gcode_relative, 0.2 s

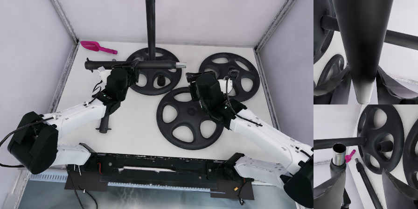R 324 -112 222, 90 5 -42, -38 -34 -86, 57. L 392 129 220, 97 -3 -23, 24 7 97, 37. Camera -107 9 825, 46 2 -89, 6 -100 0

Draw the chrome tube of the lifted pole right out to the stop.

T1 G91 G1 X-0.9 Y12.0 Z3.0 A2.3 B-1.9 C-1.8 S57.3
T2 G91 G1 X0.0 Y0.0 Z0.0 A0.0 B0.0 C0.0 S0.0
